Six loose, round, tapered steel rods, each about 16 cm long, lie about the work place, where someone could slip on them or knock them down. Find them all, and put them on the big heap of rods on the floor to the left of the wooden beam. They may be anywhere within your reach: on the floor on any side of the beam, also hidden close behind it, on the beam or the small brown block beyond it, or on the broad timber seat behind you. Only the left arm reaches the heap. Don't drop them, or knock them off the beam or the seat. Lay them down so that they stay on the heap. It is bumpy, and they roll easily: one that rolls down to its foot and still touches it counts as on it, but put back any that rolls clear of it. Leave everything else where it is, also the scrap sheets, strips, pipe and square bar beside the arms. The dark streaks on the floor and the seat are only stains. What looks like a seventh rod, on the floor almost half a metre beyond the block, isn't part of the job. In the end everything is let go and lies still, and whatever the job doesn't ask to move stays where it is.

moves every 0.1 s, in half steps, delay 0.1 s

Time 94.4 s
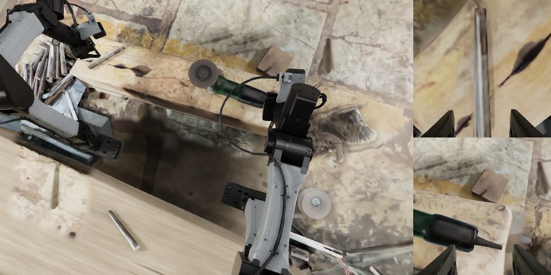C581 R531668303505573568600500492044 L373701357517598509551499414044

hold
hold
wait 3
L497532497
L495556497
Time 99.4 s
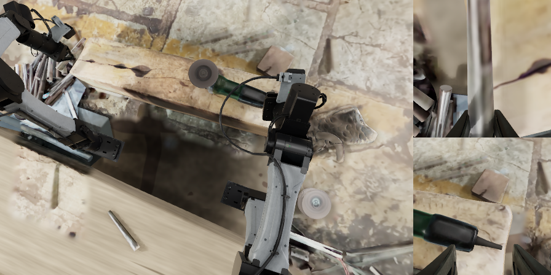C581 R531668303505573568600500492044 L339711357508599511585499448019

L398494537514462510490
L398496537514462510490
L397500538514460512490
L398500537514462512490
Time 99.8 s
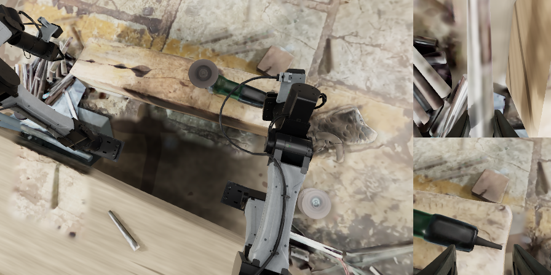C581 R531668303505573568600500492044 L327715359504599512594500465019

L396502536514462512490
L392502537514462512490
L394502537515462514490
L400512535515464514490
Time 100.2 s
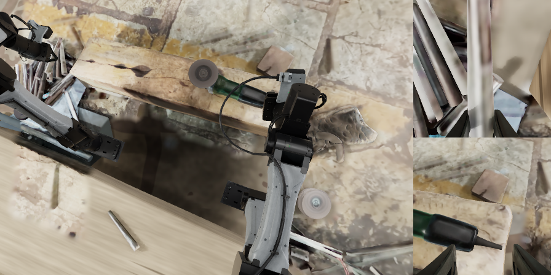C581 R531668303505573568600500492044 L314720361500599513599502483019

L412516533513470515490
L420516533512474513490
L430506532512480513490
L440500531514484512490
